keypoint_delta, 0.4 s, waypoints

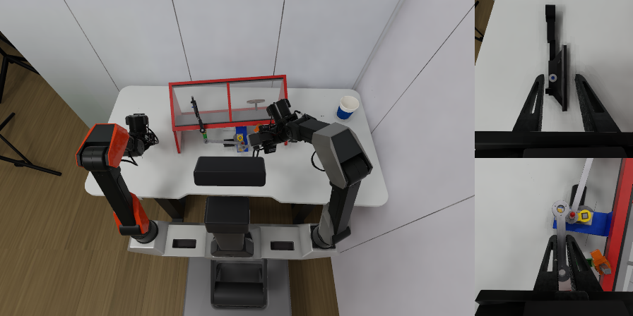R 55 778 491, -61 77 18, -25 -41 88, 11. L -421 862 584, -38 63 68, 92 29 25, 37. Camera 892, -1 87 48, 100 2 0

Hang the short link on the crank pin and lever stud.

R502503507490489511492495490 L500500500505501501497499499
